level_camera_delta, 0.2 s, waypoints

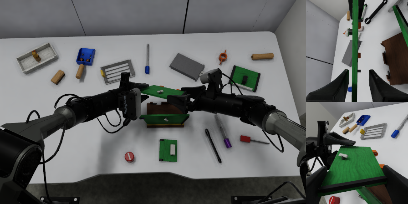R 73 679 319, -84 37 40, 55 60 58, 80. L -33 721 351, 75 48 45, -1 70 -72, 31. Camera 853, -1 92 40, 100 1 0

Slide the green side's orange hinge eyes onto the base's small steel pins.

R500500500500501500459 L507499506502500501499
